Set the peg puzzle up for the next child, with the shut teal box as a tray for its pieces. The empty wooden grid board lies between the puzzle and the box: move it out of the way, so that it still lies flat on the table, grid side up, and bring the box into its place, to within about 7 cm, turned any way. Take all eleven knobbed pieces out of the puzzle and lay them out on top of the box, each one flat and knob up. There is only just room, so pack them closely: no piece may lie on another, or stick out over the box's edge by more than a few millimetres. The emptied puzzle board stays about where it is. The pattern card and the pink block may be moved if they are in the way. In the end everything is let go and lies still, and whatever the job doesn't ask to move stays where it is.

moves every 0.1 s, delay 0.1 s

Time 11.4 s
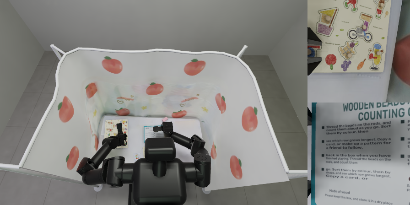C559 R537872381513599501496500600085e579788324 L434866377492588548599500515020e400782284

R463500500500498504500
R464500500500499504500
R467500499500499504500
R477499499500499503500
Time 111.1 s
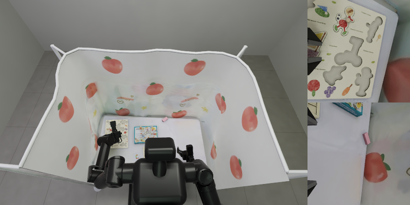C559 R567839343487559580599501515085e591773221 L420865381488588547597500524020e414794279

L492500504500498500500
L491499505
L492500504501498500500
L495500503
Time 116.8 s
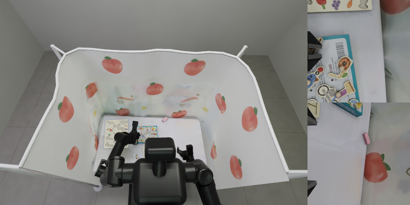C559 R567839343487559580599501515085e591773221 L467858378507587548599500486010e425799285

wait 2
L500504500
L500506500500501500500
L500507499
L499507500
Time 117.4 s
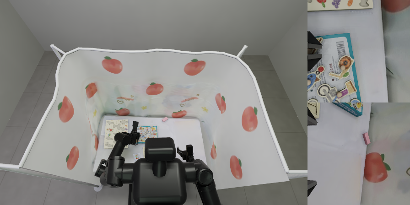C559 R567839343487559580599501515085e591773221 L467859378507588548599500485010e425799285

L500507500
L500507499500501500500
L499504500
hold
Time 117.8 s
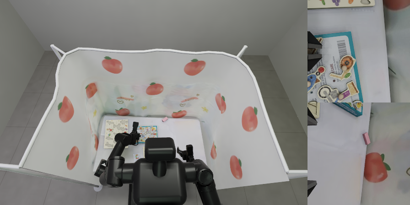C559 R567839343487559580599501515085e591773221 L467862378508588548599500484010e424799285

hold
hold
hold
L499499500500500500511
L499499500500500500511
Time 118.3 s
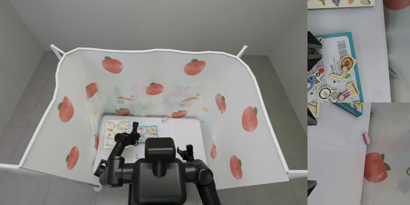C559 R567839343487559580599501515085e591773221 L467862378507588548599500484012e424798285

L499493501500499500508
L498487501500497500500
L491487503501495499500
L484491504500494499500
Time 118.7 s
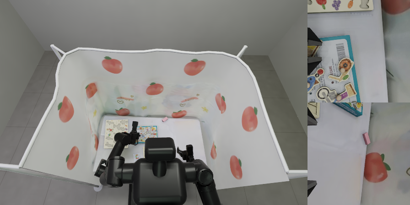C559 R567839343487559580599501515085e591773221 L466858379506587549599500488020e424799285

L473495505500493500500
L468497508500493500500
L464501508499491500500
L463502508500490500500
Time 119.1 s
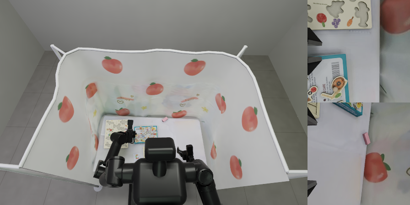C559 R567839343487559580599501515085e591773221 L454857382501588548600500498020e422798284

L464503509500490500500
L464505507499492500500
L465505508500493500500
L464505510500493501500
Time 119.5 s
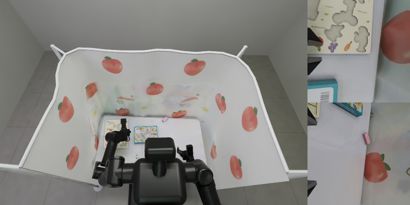C559 R567839343487559580599501515085e591773221 L440858385496587548599499510020e420797284

L464506509500493501500
L464505510500492500500
L464505509500492500500
L465504509500492500500
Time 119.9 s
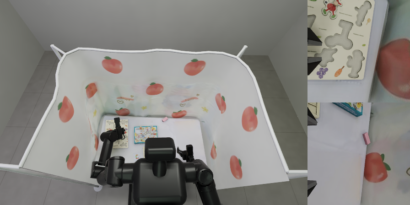C559 R567839343487559580599501515085e591773221 L426861389490588547598500521020e418795286

L464505509500491500500e500499508
L464505510500491500500e501499509
L481502506500495500500
L483501506501496500500
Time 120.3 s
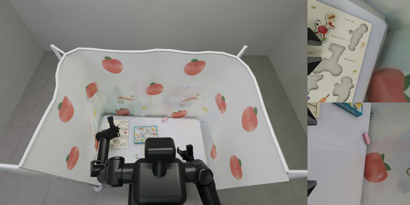C559 R567839343487559580599501515085e591773221 L413863392485588546595500531020e417794289

L480503506500495500500
L477503505500495500500
L487500504501497500500
L488501503500497500500
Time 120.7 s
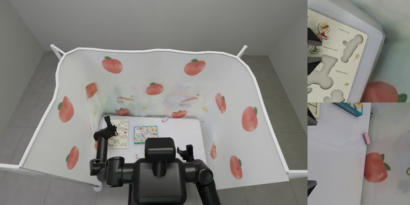C559 R567839343487559580599501515085e591773221 L406864394483587545593500536020e416794292

L489502503
L489500504500497500500
L490500503
L492501502500498500500
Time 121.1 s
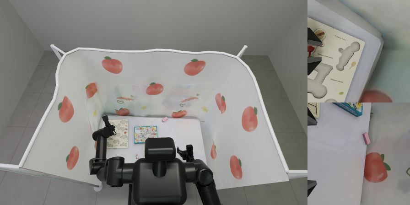C559 R567839343487559580599501515085e591773221 L402865395482588544592500539020e416793293

L492501502
L493500502500498500500
L493500502
L495500502
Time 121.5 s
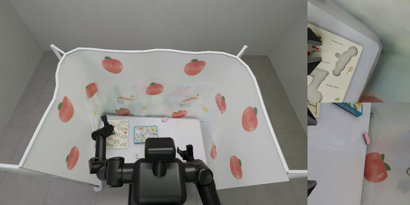C559 R567839343487559580599501515085e591773221 L400866395481588544591500540020e415792294

L497500501
hold
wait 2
L500503500
L500506499
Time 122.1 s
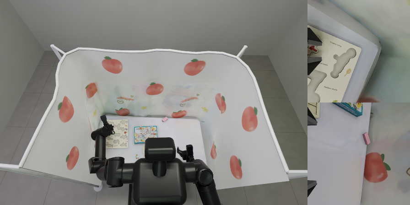C559 R567839343487559580599501515085e591773221 L399866396480588544591500541020e415792295

L500507499
L501508499500499500500
L501507499
L503507499
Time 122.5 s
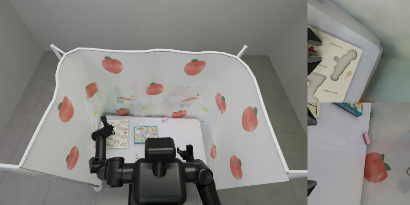C559 R567839343487559580599501515085e591773221 L399868395480588544591500542020e416792295

L502505499
L502503499
hold
hold
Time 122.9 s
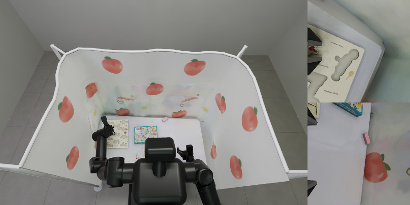C559 R567839343487559580599501515085e591773221 L399870395480588544591500542020e416793295

hold
L501501500500500500488
L501501499500500500488
L501501499500500500492
hold
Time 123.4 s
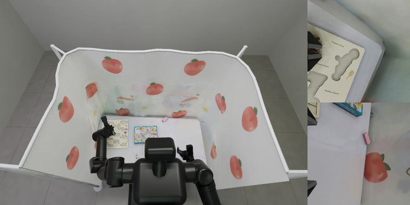C559 R567839343487559580599501515085e591773221 L399870395480588544591500542010e416793295

L500499500
L500497501
L500489501500502500500
L501481501500504500500
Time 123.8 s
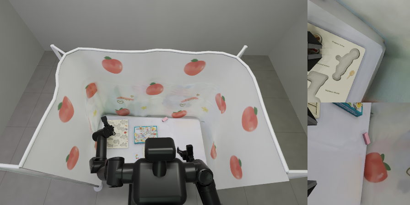C559 R567839343487559580599501515085e591773221 L400869395481588544591500540010e415792294

L505475501501506500500
L512472500501508500500
L521477499500509501500
L526482499500510501500
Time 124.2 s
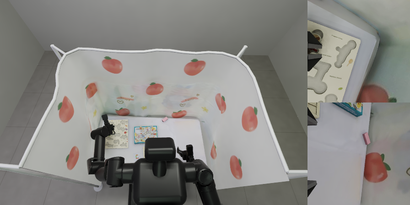C559 R567839343487559580599501515085e591773221 L405859395485588546595500531010e413792293

L533490498500509500500
L534495498500508500500
L537499498500508500500
L537499498500509500500
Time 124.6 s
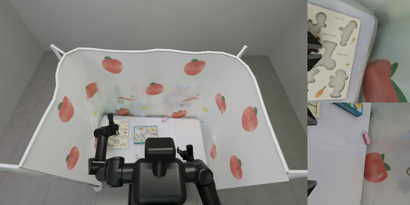C559 R567839343487559580599501515085e591773221 L419856394491588547598500519010e415793292

L537500497500509500500
L536500498501509500500
L536500498500509500500
L536500497500509500500
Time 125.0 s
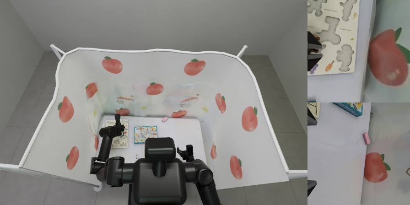C559 R567839343487559580599501515085e591773221 L434856393497588548600500506010e417794292

L537498499501508500500
L537498499500508500500
L537499499500508500500
L536498501501508500500
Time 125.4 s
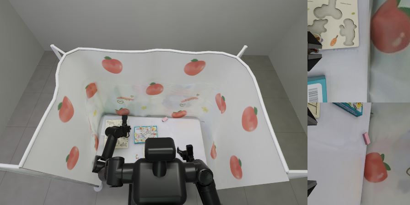C559 R567839343487559580599501515085e591773221 L448856392503588548600500495010e421795294

L534499500501508500500
L529500500500507500500
L523500500500505500500
L512499501
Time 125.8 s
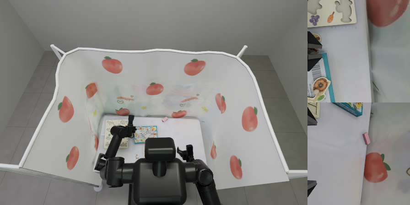C559 R567839343487559580599501515085e591773221 L460857392507588548599500485010e423796296

L510500500500503500500
L510501501501504501500
L511501500501504500500
L508500500
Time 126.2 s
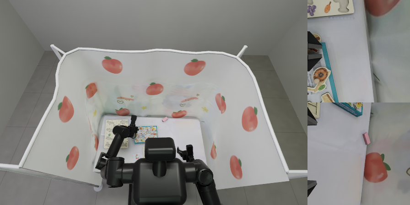C559 R567839343487559580599501515085e591773221 L465858391510587547598500481010e424796297

L505500501500502501500
L506499502
L507500501500502500500
L507500501e497497504
